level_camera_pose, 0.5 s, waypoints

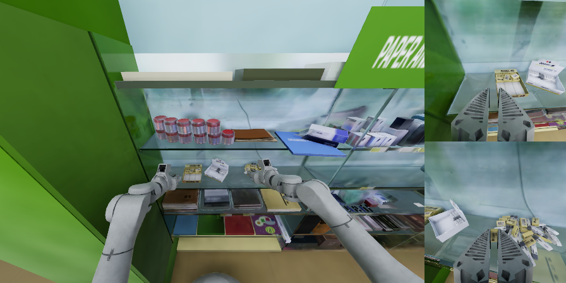R 246 558 571, -15 56 81, 98 -1 19, 20. L -216 544 520, 6 57 82, 100 0 -8, 25. Base. Camera 638, 0 50 87, 100 0 0
R562640393485556581598499519020 L446636380506557582600500492025 B500500500

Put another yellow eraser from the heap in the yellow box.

R553639391495558581600500506014 L430635366507559581600500491025
